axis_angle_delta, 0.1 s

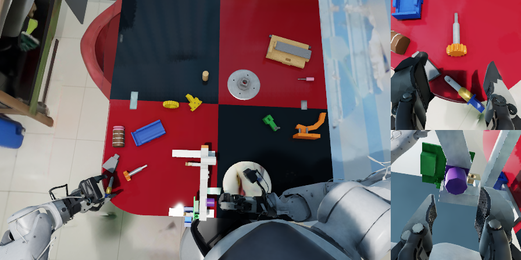R 156 -65 105, 67 75 0, 15 -14 -98, 45. L 446 199 120, -4 -77 -64, -97 19 -17, 59. Camera 253 -33 994, 17 -14 -97, -64 -77 0

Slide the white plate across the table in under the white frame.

right position: -0.1 -0.2 0.0; rotation: -0.72 -0.67 0.17 0.4; gripper: 4.5
left position: 0.0 0.0 0.0; rotation: 0.48 0.57 -0.67 0.1; gripper: 5.9
